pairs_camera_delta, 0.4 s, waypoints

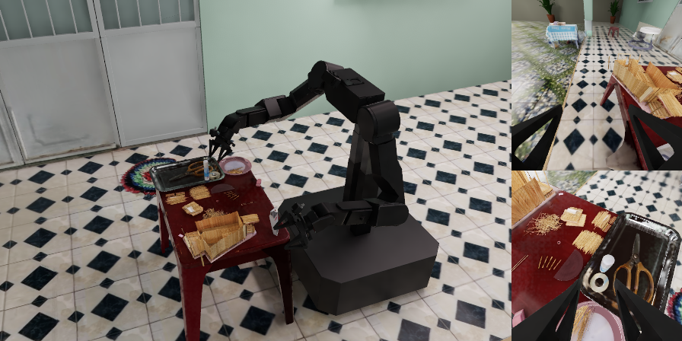R -181 -61 2059, -44 90 -5, -78 -35 51, 51. L 90 230 1601, -88 47 -4, -33 -56 76, 99. Camera 1223, 0 -83 -56

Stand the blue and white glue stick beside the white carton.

R: position x=-10 y=-10 z=+6 rotation rx=-0.5 ry=+0.6 rz=+0.7 grip=+1 | L: rotation rx=+0.0 ry=-0.1 rz=+0.0
